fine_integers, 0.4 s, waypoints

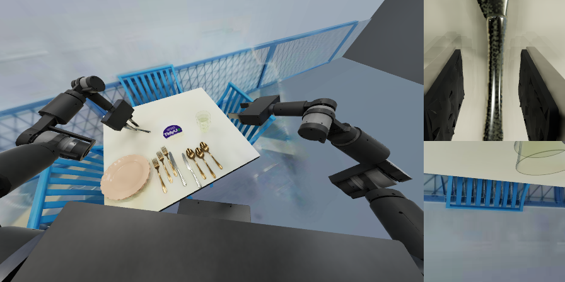R 597 -66 231, 51 68 -53, -80 60 0, 86. L 604 550 32, 11 -20 -97, 98 -12 14, 24. Base. Head 6 54. Camera 152 8 609, 56 6 -82, 10 -99 0
59659,-6629,23101,-9668,19519,5390,8600,60382,54970,3235,22007,19140,-686,2431,0,0,0,1001,9502

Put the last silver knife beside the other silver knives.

59663,-6636,23102,-9666,19515,5389,8600,60859,55337,1614,21978,19155,-709,2478,-1,0,-1,998,9505
